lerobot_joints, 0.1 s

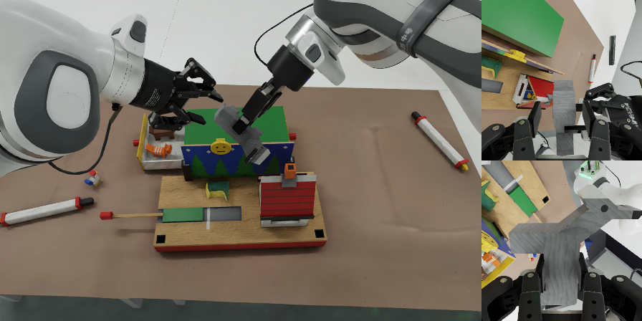R joints 21 -3 5 -102 45 95 140, 399 2 373, -37 60 -71, -75 26 61, 35. L joints -13 -34 -19 -132 -46 133 -36, 416 66 398, 35 -62 -71, 35 -61 71, 55. Camera -2 -10 827, 57 2 -82, 4 -100 0
{"right_j1.pos": 20.8, "right_j2.pos": -2.6, "right_j3.pos": 4.9, "right_j4.pos": -101.5, "right_j5.pos": 45.2, "right_j6.pos": 94.7, "right_j7.pos": 140.0, "right_grip.pos": 40, "left_j1.pos": -12.9, "left_j2.pos": -34.4, "left_j3.pos": -19.4, "left_j4.pos": -132.2, "left_j5.pos": -46.5, "left_j6.pos": 132.7, "left_j7.pos": -36.0, "left_grip.pos": 62}

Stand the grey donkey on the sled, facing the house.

{"right_j1.pos": 20.9, "right_j2.pos": -3.3, "right_j3.pos": 5.0, "right_j4.pos": -103.6, "right_j5.pos": 45.5, "right_j6.pos": 97.1, "right_j7.pos": 141.4, "right_grip.pos": 0, "left_j1.pos": -12.9, "left_j2.pos": -34.4, "left_j3.pos": -19.4, "left_j4.pos": -132.2, "left_j5.pos": -46.5, "left_j6.pos": 132.6, "left_j7.pos": -36.0, "left_grip.pos": 62}
